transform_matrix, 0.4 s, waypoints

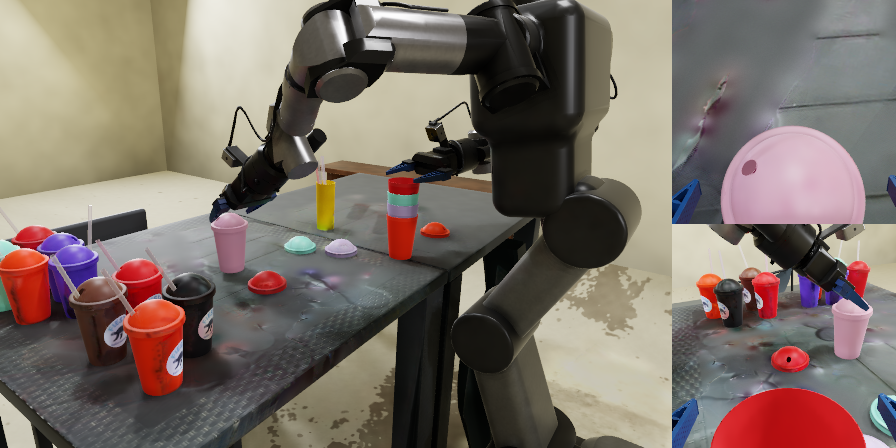R 282 8 212, 33 93 -15, 94 -33 0, 100. L 545 336 138, 76 -4 -64, -5 -100 0, 100. Camera -309 1040 459, 58 -75 -30, -79 -62 1
right matrix: 0.045 0.943 0.330 0.282 0.138 -0.333 0.933 0.008 0.989 0.003 -0.145 0.212; gripper: 0.100
left matrix: 0.643 -0.052 0.764 0.545 -0.035 -0.999 -0.038 0.336 0.765 -0.003 -0.644 0.138; gripper: 0.100

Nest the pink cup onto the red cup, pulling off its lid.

right matrix: 0.047 0.944 0.328 0.282 0.133 -0.331 0.934 0.008 0.990 0.000 -0.141 0.212; gripper: 0.101
left matrix: 0.640 -0.053 0.766 0.553 -0.030 -0.999 -0.044 0.335 0.767 0.005 -0.641 0.114; gripper: 0.101
